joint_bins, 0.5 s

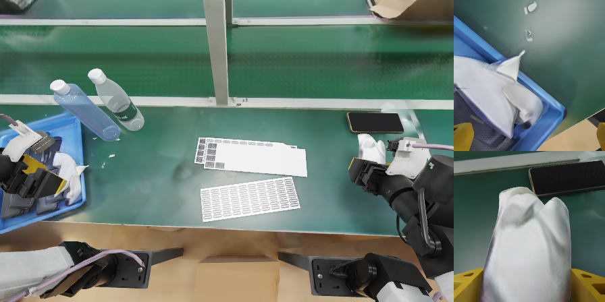R joints -11 40 18 -17 0 -1, 249 -346 112, 76 -14 -64, -17 -99 1, 58. L joints 46 91 65 -70 17 73, 206 447 111, 15 -27 -95, -44 -88 18, 93. Camera 70 -4 579, 41 3 -91, 3 -100 -2

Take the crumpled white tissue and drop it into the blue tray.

184 144 147 123 97 104 49 89 105 99 130 165 147 255
